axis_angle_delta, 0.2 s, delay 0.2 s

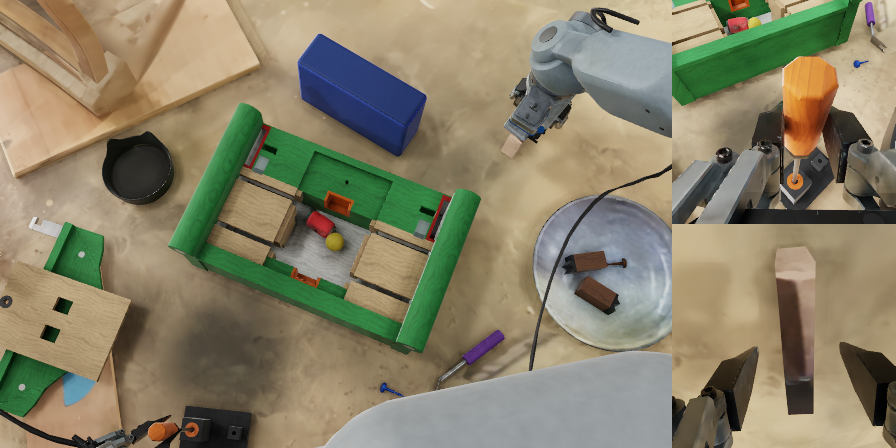R 547 -389 92, 14 -15 -98, 75 66 0, 55. L 140 274 271, 41 -69 -59, -87 -50 -1, 22. Camera 109 56 1221, 26 -5 -96, -20 -98 0

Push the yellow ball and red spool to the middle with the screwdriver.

right position: 0.0 0.0 0.0; gripper: 5.6
left position: 0.0 0.1 -0.9; rotation: 0.36 0.93 -0.05 0.2; gripper: 0.8
